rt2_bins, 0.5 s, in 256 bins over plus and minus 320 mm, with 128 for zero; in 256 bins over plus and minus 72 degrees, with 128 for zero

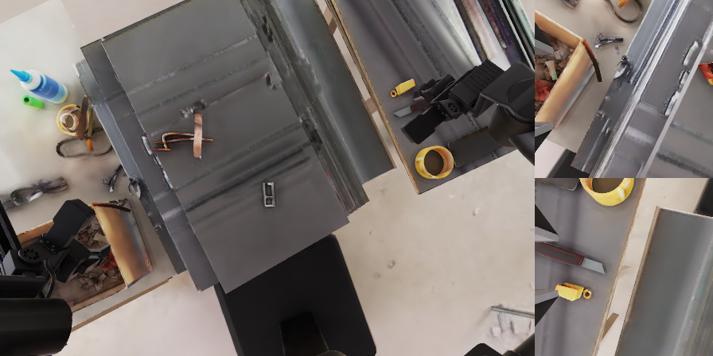R 458 -474 250, 9 -7 -99, 93 37 5, 46. L 422 326 325, 11 -17 -98, -84 -55 0, 63. Camera 399 -27 1133, 2 -4 -100, -34 -94 3

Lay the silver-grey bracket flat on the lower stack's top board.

0 126 146 145 130 131 142 145 128 128 128 128 128 128 103
